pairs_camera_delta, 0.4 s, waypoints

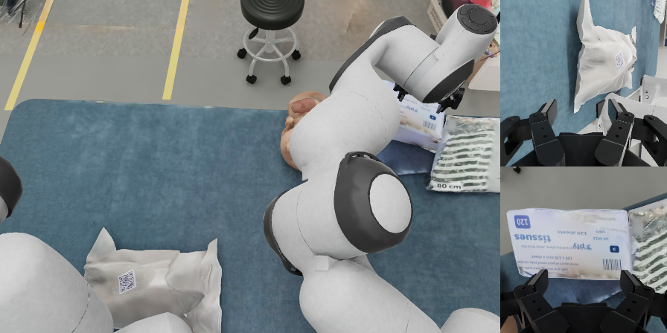R 415 -155 1022, 9 30 95, 92 34 -19, 85. L -470 274 875, 79 26 55, 61 -30 -73, 62. Camera 1009, 0 -44 -90

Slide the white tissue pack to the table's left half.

R: position x=+3 y=-3 z=-1 rotation rx=+0.5 ry=-0.7 rz=+0.5 grip=+1 | L: grip=-1
